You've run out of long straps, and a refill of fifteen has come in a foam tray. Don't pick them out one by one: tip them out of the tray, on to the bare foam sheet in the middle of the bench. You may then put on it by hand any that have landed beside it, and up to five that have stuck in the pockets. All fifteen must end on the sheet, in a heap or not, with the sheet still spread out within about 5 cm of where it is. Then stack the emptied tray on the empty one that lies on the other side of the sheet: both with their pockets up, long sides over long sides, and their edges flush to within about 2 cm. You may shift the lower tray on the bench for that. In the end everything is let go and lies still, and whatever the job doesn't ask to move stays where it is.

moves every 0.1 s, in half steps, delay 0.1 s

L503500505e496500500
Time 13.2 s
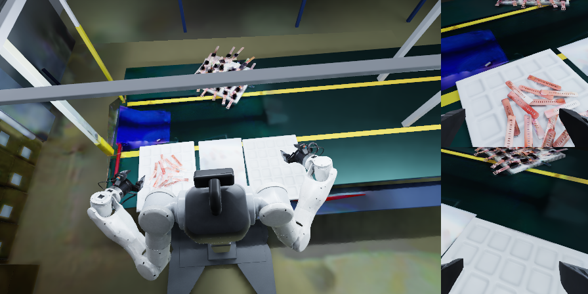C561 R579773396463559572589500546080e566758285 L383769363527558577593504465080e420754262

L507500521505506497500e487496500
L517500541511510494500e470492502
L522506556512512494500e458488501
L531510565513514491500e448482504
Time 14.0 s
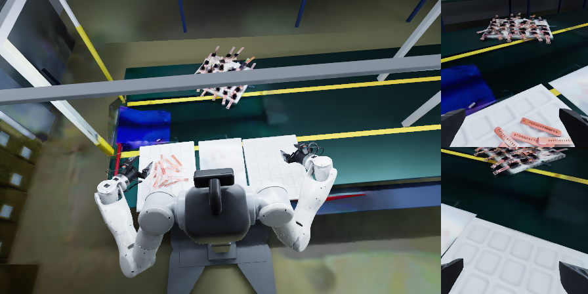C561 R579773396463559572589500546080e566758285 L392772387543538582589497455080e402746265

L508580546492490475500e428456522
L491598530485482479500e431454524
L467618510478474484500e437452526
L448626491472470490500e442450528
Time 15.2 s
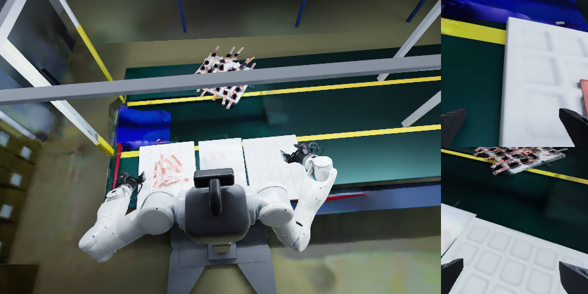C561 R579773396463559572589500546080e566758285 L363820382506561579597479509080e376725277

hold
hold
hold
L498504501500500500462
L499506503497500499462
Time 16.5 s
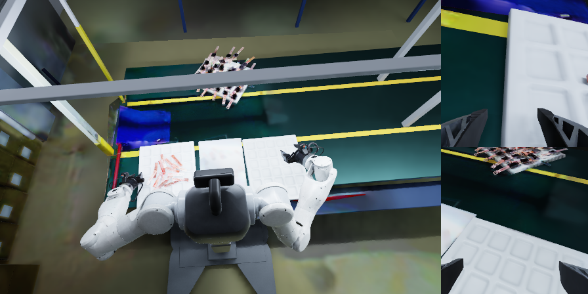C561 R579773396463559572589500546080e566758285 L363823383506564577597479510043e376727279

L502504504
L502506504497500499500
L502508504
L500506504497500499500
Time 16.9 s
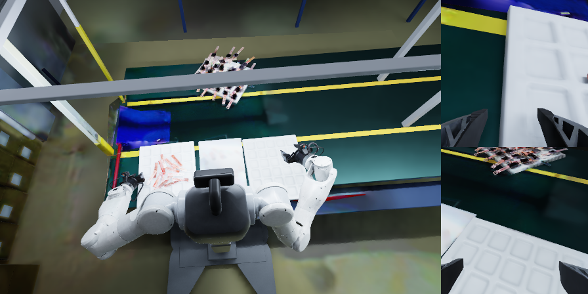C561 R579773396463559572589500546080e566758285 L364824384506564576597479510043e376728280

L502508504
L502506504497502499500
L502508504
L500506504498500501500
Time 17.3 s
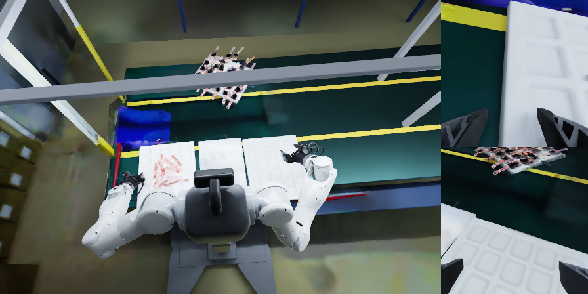C561 R579773396463559572589500546080e566758285 L364825384507566575597479509043e376728281

L501506502
L503506501
L502506499
L503506501
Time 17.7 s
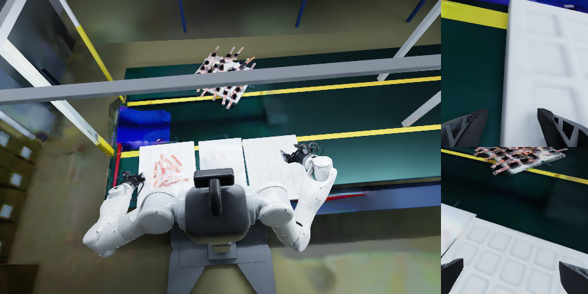C561 R579773396463559572589500546080e566758285 L364826384507566575597479510043e377729281

L501508502
L501506502
L500508500
L502510499
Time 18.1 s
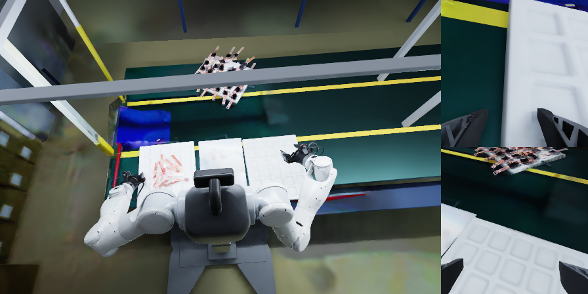C561 R579773396463559572589500546080e566758285 L363827385507566575597479510043e377730282

L500500500
L500500500500500500500
hold
hold
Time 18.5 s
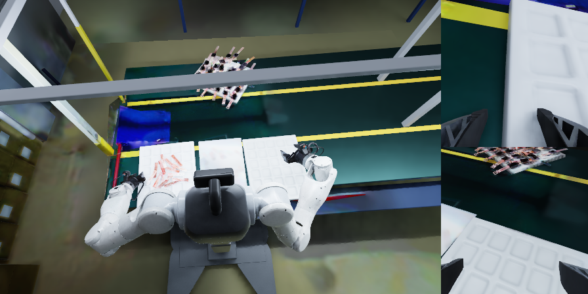C561 R579773396463559572589500546080e566758285 L363827385506565575597479510042e377731282

hold
L500502500500500500460
L500500500500500500460
L498500501500500500472
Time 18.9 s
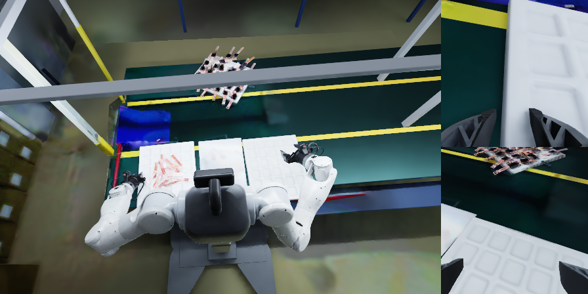C561 R579773396463559572589500546080e566758285 L365827386508565576597478509019e377731282

L490502498499498503482
L490500498499498503482
L490500498499498503482
L490500498
L490500498
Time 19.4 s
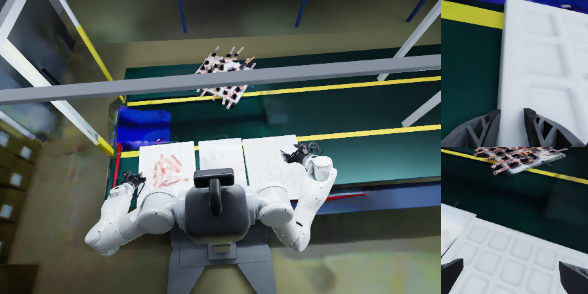C561 R579773396463559572589500546080e566758285 L365827386508565576597478509019e377730282

L493488499496498502490
L495476498494500501490
L501456502496502500490
L504446503496502500490
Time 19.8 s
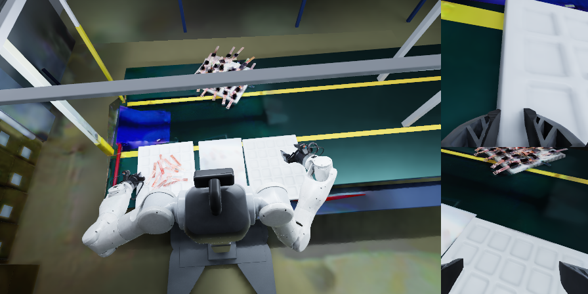C561 R579773396463559572589500546080e566758285 L363823385506568573597480510019e375727281

L504464503
L504486503
L504498500
L504496503
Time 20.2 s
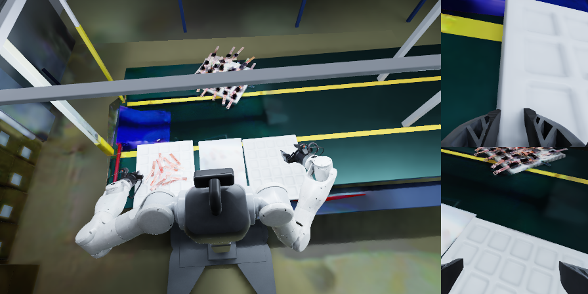C561 R579773396463559572589500546080e566758285 L364819385507569572597480510019e373722281

hold
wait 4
L520472512504504507490
L538446525507506514490
L563432539505510518490
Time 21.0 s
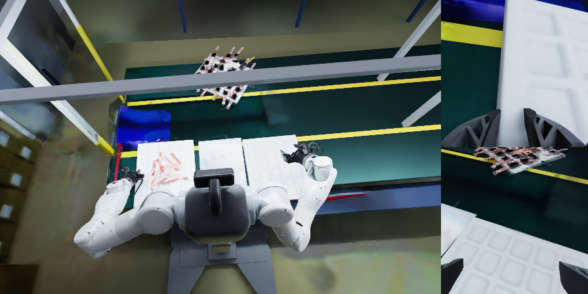C561 R579773396463559572589500546080e566758285 L367813388505567574599485508019e372720281

L577436541501512520490
L587434550501516520490
L585436551499516521490
L586432557502516521490
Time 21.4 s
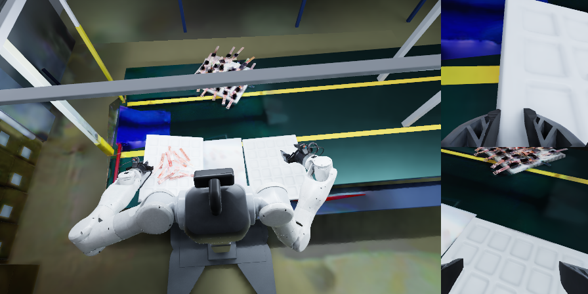C561 R579773396463559572589500546080e566758285 L382800397501569573600500499019e370716284

L586432557504518521490
L584432558504518521490
L582428559505518522490
L582422559507518523490
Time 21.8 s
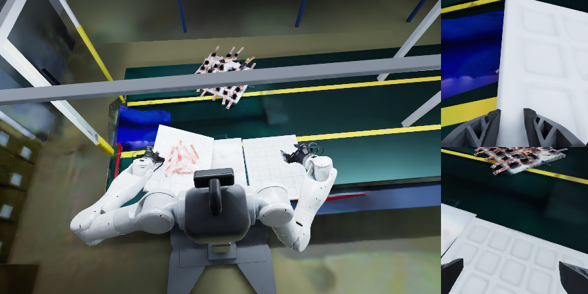C561 R579773396463559572589500546080e566758285 L398788407498569573598517487019e370719293

L581418557509518522490
L578418550510518524490
L575418545511518526490
L572422535510516524490
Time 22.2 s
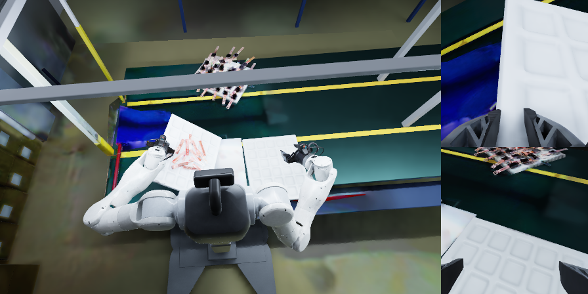C561 R579773396463559572589500546080e566758285 L413774416495565576590536476019e374728302

L569424530510516524490e512510563
L567430521512514523490e508496563
L564434514512514523490
L566442506509514522490
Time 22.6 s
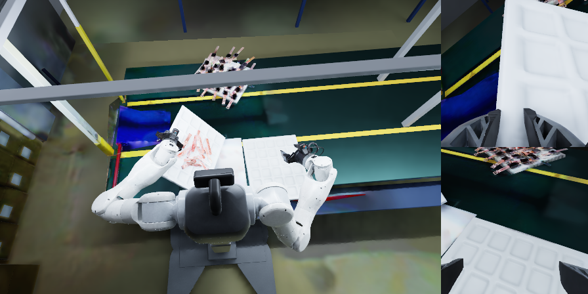C561 R579773396463559572589500546080e566758285 L426761419492559580580552470019e376729315

L561444505510512524490e497440581
L556446505512512523490
L557450502513510520490
L557454497512510519490
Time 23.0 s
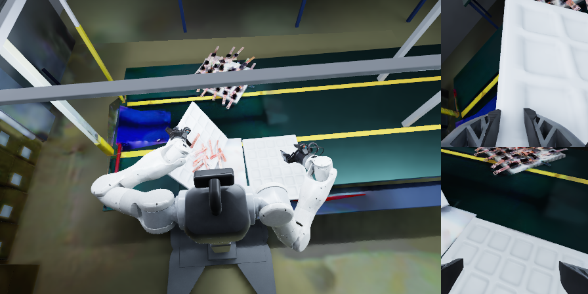C561 R579773396463559572589500546080e566758285 L438751419489553584569565468019e377720329

L556458496509510518490
L553458493509508518490
L554456490512508519490
L553456486512508519490
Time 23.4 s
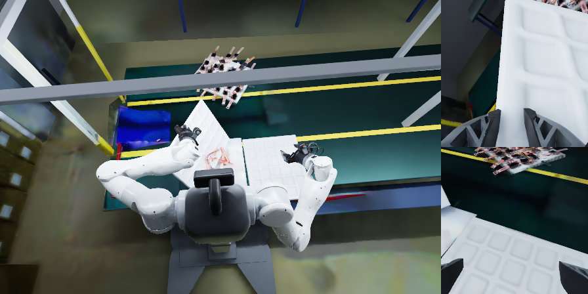C561 R579773396463559572589500546080e566758285 L448744417487546588559575469019e384708343

L555454485511508517490
L550436488517508525490e644194583
L544420489522508534490e666224547
L539406489526512536490e665274505
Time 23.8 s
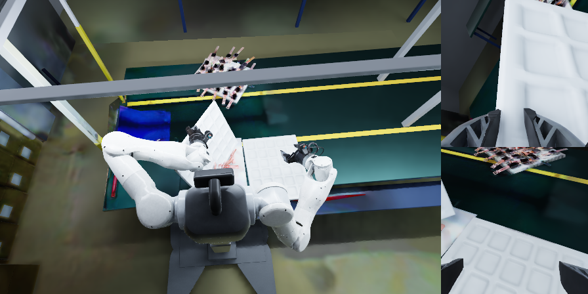C561 R579773396463559572589500546080e566758285 L462739411491543590551580467019e400678355

L551402489525516532490
L559414479519516524490
L560418473516516519490e577418458
L553410477516514514490e554422443
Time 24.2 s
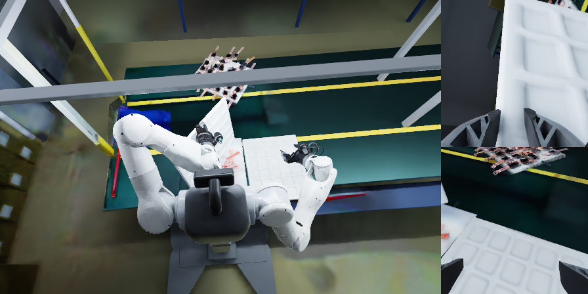C561 R579773396463559572589500546080e566758285 L473722407494530595531591473019e421650352

L544404480514510511490
L533406490506504503490
L527412500501500497490e491448430
L519422506498496488490e491454430
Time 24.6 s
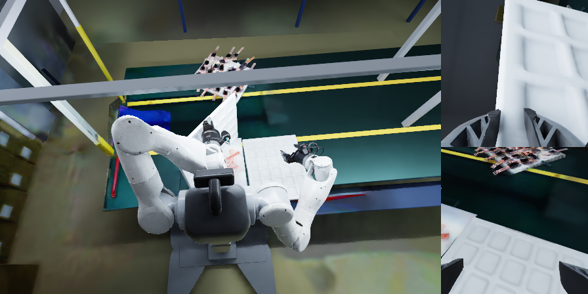C561 R579773396463559572589500546080e566758285 L480707404496529596527592473019e424639342

L516430505496494484490
L507456505499496489490
L503478505e501492484
L499494503e506492490
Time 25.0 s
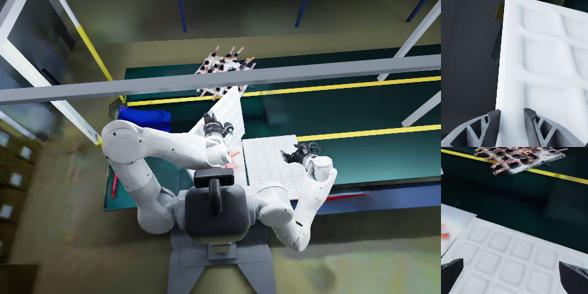C561 R579773396463559572589500546080e566758285 L481699404496532595535589472019e422634334

L499492503
L499494503
L499494503
L499496503
hold
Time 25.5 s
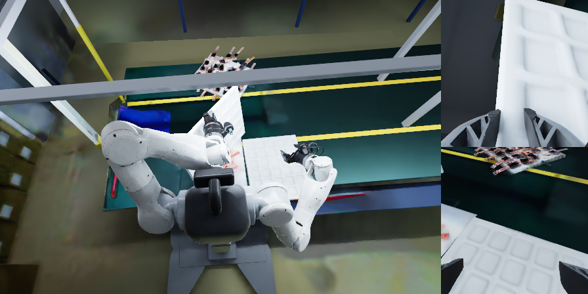C561 R579773396463559572589500546080e566758285 L481698404496531595535590473019e423634333

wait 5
L504502503e504502503
L511510508497500495490e505506513
L521526514494500488490e506516529
L532540522490500480490e508526546
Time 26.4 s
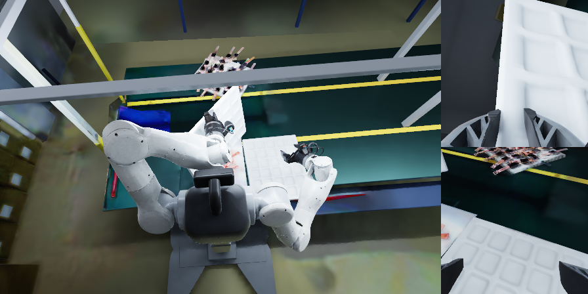C561 R579773396463559572589500546080e566758285 L483700406497531595538588472019e424636336

L541554526487500475490e511536557
L547566530485500472490e513548565
L553580533483498468490e515560573
L559592535483496462490e518572578
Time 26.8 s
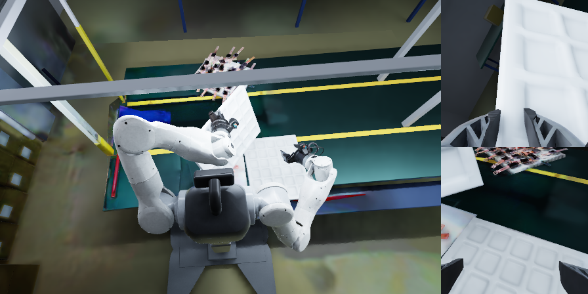C561 R579773396463559572589500546080e566758285 L493711413504539592555576466019e427645348

L561604531481496458490e520586578
L562616529478494457490e521598575
L562626524476490458490e524610569
L561634518478486457490e527622560
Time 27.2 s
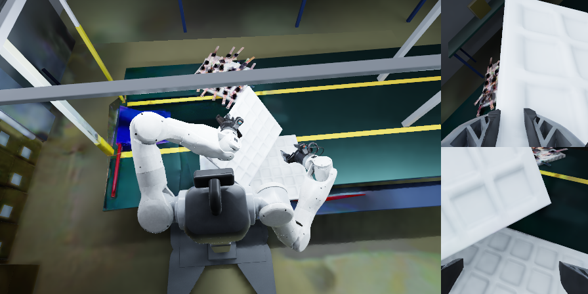C561 R579773396463559572589500546080e566758285 L506732420513547587577550461019e431663362

L560640507477484456490e528630551
L556646496477484456490e528634537
L554648488478482457490e528638524
L548650475478480462490e531640509
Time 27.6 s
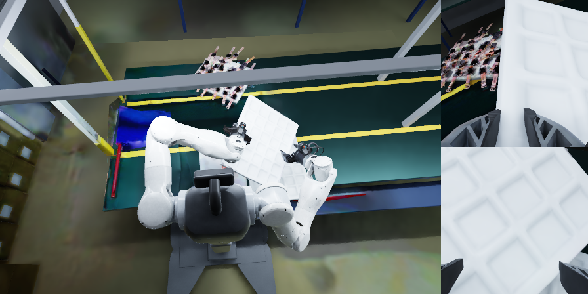C561 R579773396463559572589500546080e566758285 L518759421519553583593517467019e437688370

L544648464479478464490e531638495
L541642454480478465490e529632483
L537636445482478469490e528622472
L529626438483478471490e528612463
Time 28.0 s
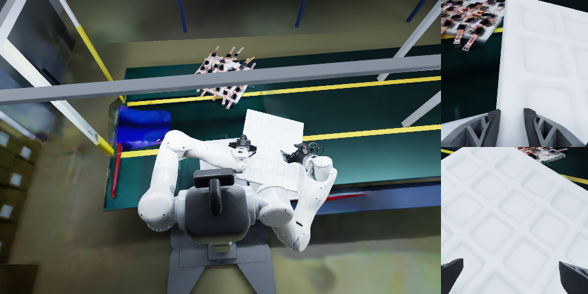C561 R579773396463559572589500546080e566758285 L526786414520557580598490482019e443714367

L524616433484480474490e524600459
L520602434485482481490e522588455
L518588434486484482490e522576455
L514572441489484483490e518562457
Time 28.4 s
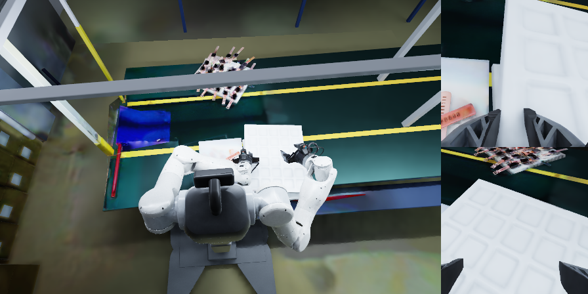C561 R579773396463559572589500546080e566758285 L530806402519561577596473498019e447731360

L510556450492488488490e515548463
L508540460494492492490e512534471
L507524474497496495490e507520483
L507510487e504508491
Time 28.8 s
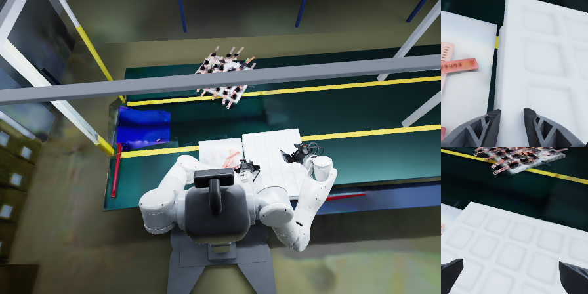C561 R579773396463559572589500546080e566758285 L531815395517562576595468505019e449739354

L503504494
L503502496
L503500496
L503502496
L503502496
hold
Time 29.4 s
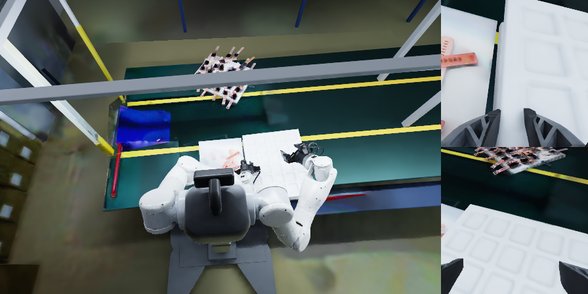C561 R579773396463559572589500546080e566758285 L531815395518562576594467505019e450740354

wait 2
L502502499
L502506499498500501490
L502508499
L502508499499500503490
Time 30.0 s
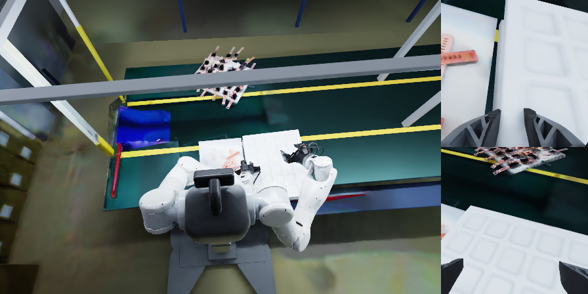C561 R579773396463559572589500546080e566758285 L531816395517563576594468505019e450740353

L502508499
L501508497497500504490
L501508497
L501508497
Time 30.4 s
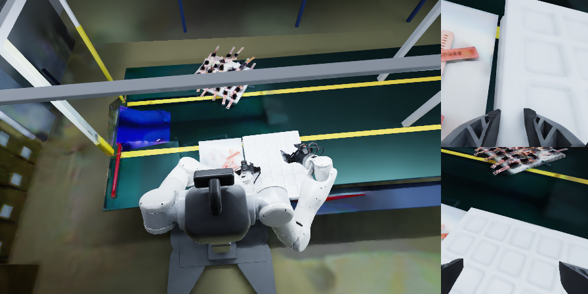C561 R579773396463559572589500546080e566758285 L531817394516564575595469506019e451741353

L501508497
L501508497497500504490
L504508498
L504508498e503512487
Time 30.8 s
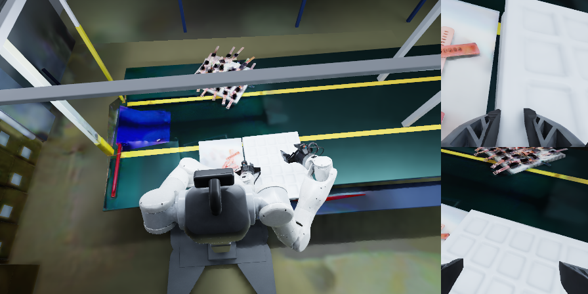C561 R579773396463559572589500546080e566758285 L531819394515565575595471506019e452741352

L502508499e500514487
L498510496497498504490
L497510499
L502508499
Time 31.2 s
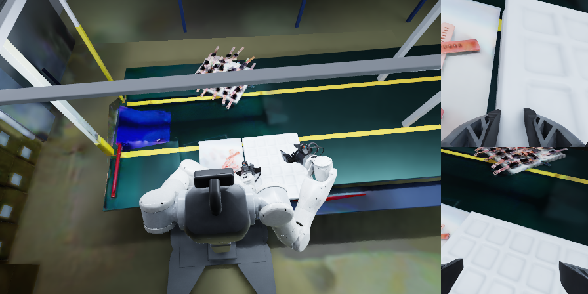C561 R579773396463559572589500546080e566758285 L532820394514565575596472506019e453743350

L502508499
L502508499499500503490
L501508497
L499510498496500502490
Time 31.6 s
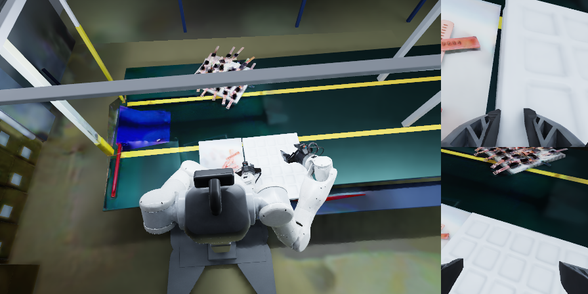C561 R579773396463559572589500546080e566758285 L532822394513565575596473507019e454743349

L499506498
hold
hold
hold
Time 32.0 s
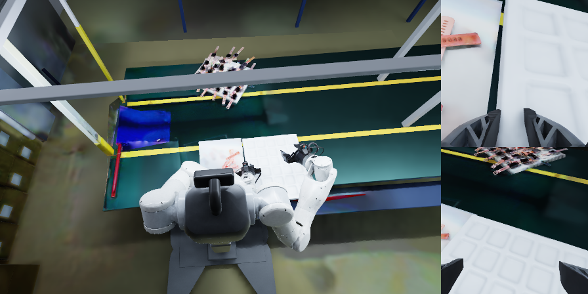C561 R579773396463559572589500546080e566758285 L532823394513566574596473507019e454744349

L500500500500500500520
L500500500500500500520
L500500500500500500516
hold
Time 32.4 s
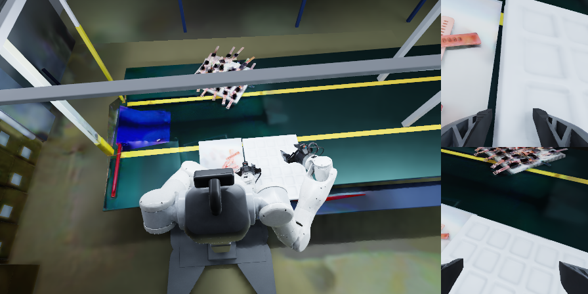C561 R579773396463559572589500546080e566758285 L532823394513566574596473507037e454743349

hold
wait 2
L500484500
L500468500
L499434498491504500506
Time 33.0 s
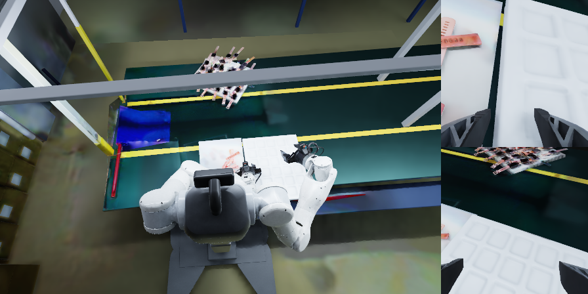C561 R579773396463559572589500546080e566758285 L532820393513567573596473507037e452741352

L495408494479508499506
L495390494477510499510
L491390491477508499507
L489390488477508499510
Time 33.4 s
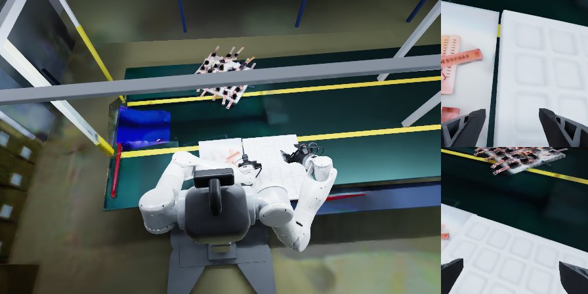C561 R579773396463559572589500546080e566758285 L530801390516579559597476506048e444732360

L487390489477508499507e462432540
L486390487476508497510e466424538
L483388489479510498507
L481390485478508500510
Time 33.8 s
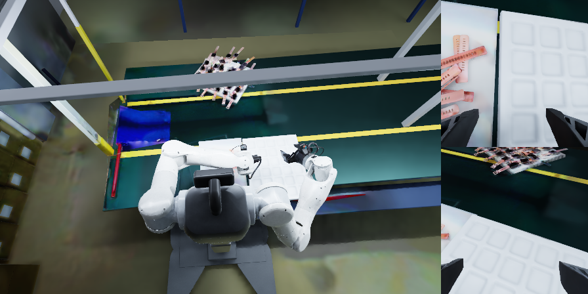C561 R579773396463559572589500546080e566758285 L526780385519589541597477505061e437720366

L481392481477508499507e475428522
L483392480477508499510e474420520
L477388487479508499507
L479390481479508498509
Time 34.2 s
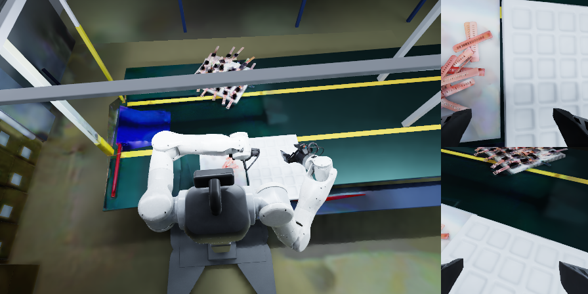C561 R579773396463559572589500546080e566758285 L522759379521595522598478503073e432707370

L477394478477506499507e474412507
L486434494488502499500e486436503
L495476512
L497500504
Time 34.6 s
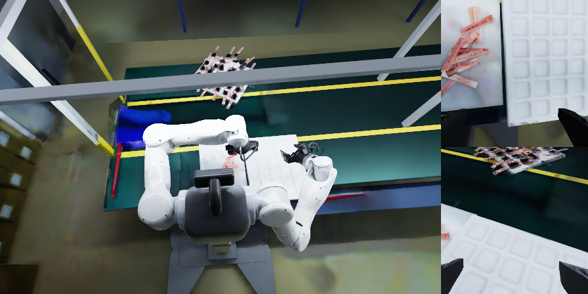C561 R579773396463559572589500546080e566758285 L519745376522597511597477503078e429697370

hold
hold
hold
hold
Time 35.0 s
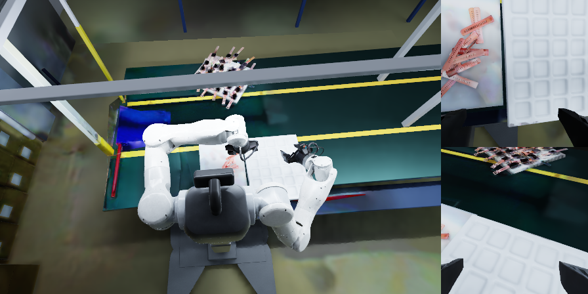C561 R579773396463559572589500546080e566758285 L519745376522597511597477503078e429697370

hold
hold
hold
hold
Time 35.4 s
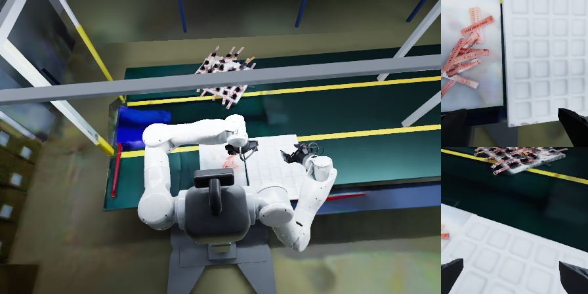C561 R579773396463559572589500546080e566758285 L519745377522597511597477503078e429697370

hold
hold
hold
hold
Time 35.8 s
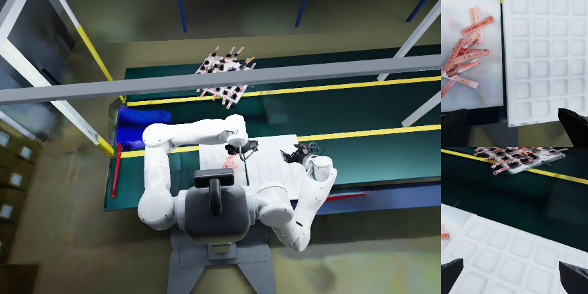C561 R579773396463559572589500546080e566758285 L519745377522597511597477503078e429697370

done
